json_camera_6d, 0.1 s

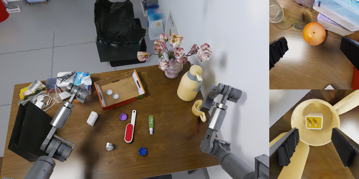R 463 102 1386, 1 37 93, -43 84 -33, 49. L -412 40 1434, -16 17 97, 88 -42 22, 80. Camera 1381, -2 -49 -87
{"right": {"position": [0.463, 0.102, 1.386], "rotation": [0.902, 0.399, -0.162, -0.431, 0.841, -0.328], "gripper": 0.049}, "left": {"position": [-0.412, 0.040, 1.434], "rotation": [-0.444, -0.892, 0.085, 0.882, -0.418, 0.220], "gripper": 0.080}}

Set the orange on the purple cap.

{"right": {"position": [0.463, 0.102, 1.386], "rotation": [0.903, 0.399, -0.161, -0.430, 0.841, -0.329], "gripper": 0.048}, "left": {"position": [-0.412, 0.042, 1.439], "rotation": [-0.442, -0.893, 0.087, 0.883, -0.416, 0.218], "gripper": 0.080}}
